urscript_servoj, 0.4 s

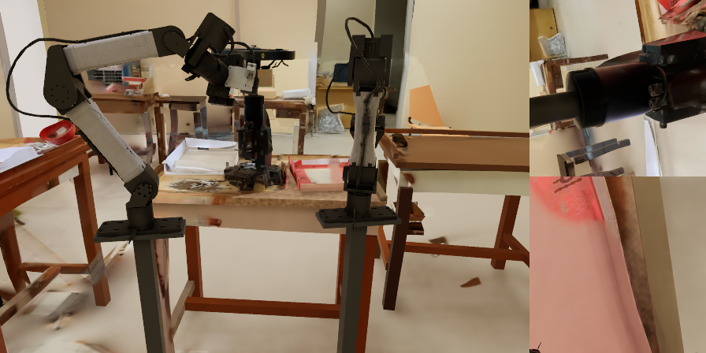R joints -24 78 64 -60 0 0, 257 -397 134, 24 -11 -96, -41 -91 0, 59. L joints -84 58 68 -46 -43 64, 142 23 324, 73 -53 -43, -34 26 -90, 83. Camera -873 83 413, 94 -12 -31, -13 -99 0
servoj([-0.4196, 1.3573, 1.1098, -1.0465, 0.0039, -0.0068]) # right
rq_move(96) # right
servoj([-1.4737, 1.0103, 1.1939, -0.8113, -0.7461, 1.1229]) # left
rq_move(29) # left

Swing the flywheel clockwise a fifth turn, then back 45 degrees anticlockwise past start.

rq_move(51) # right
rq_move(26) # left
